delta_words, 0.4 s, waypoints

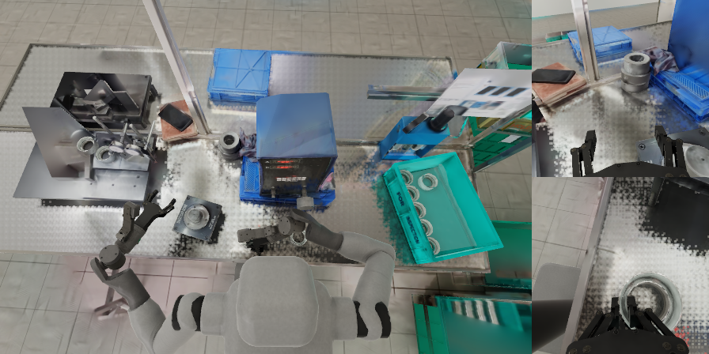R -76 1103 144, -62 77 -14, -21 1 98, 10. L -383 950 297, 43 24 87, 90 -2 -44, 72. Camera 1145, -1 93 37, 100 1 0

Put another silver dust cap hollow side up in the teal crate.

R right 149 up 63 away 30 tipnear 6 cw 9 tipright 2 close 10
